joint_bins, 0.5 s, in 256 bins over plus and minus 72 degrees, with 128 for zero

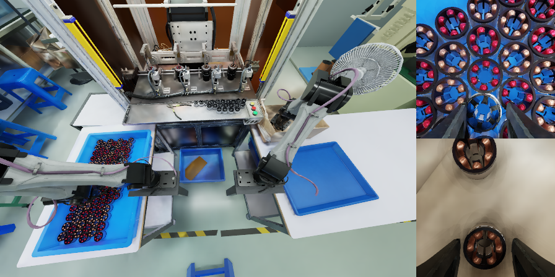R joints -34 138 68 4 6 12, 370 -495 -106, 28 -30 -91, -73 -68 0, 46. L joints 100 127 33 31 20 31, -4 569 -92, 25 50 -83, 90 -44 1, 35. Camera -87 0 565, 47 -1 -88, -2 -100 1

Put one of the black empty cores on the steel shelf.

128 128 128 128 128 128 129 128 127 128 128 128 128 97
